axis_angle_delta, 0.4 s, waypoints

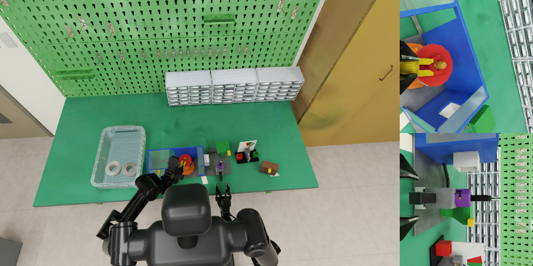R 360 -199 45, 100 -2 -8, -2 -100 0, 45. L 448 45 164, 69 -34 -64, -45 -89 0, 16. Camera -109 -39 1425, 53 -3 -85, -8 -100 -1

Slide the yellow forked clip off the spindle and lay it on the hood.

right position: 0.0 0.0 0.0; rotation: -0.40 -0.11 0.91 0.1; gripper: 4.6
left position: 4.5 5.7 5.6; rotation: -0.15 -0.46 0.88 3.1; gripper: 0.0
